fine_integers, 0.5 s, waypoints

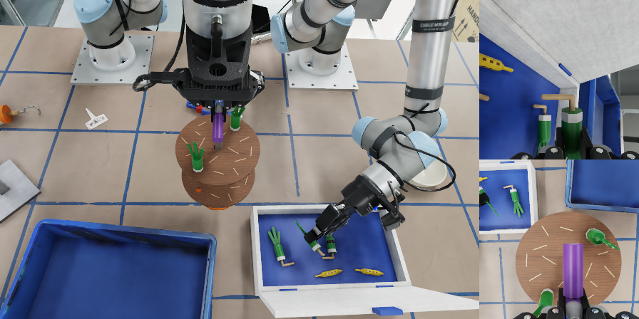R 558 7 408, 0 0 -100, -1 -100 0, 15. L 684 218 128, 51 -73 -46, 11 -48 87, 18. Camera 878 10 813, -50 6 -86, 2 100 6
55776,717,40815,31379,-216,9,1483,68431,21783,12761,20408,4446,4872,1787

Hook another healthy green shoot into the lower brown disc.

55771,717,40836,31379,-217,9,0,56321,13007,21457,16300,6634,5349,5
